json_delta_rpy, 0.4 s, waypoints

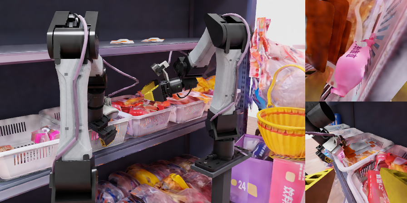R 323 -219 170, 53 82 -23, 84 -55 -2, 79. L 335 6 59, 37 -13 -92, -90 -31 -31, 94. Camera -482 489 412, 71 -66 -25, -68 -73 0

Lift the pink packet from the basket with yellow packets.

{"right": {"position": {"x": -0.1, "y": 0.0, "z": -0.1}, "grip": 0.85}, "left": {"position": {"x": 0.5, "y": -9.2, "z": -2.8}, "rotation": {"roll": 2.2, "pitch": -0.5, "yaw": 3.7}, "grip": 1.00}}
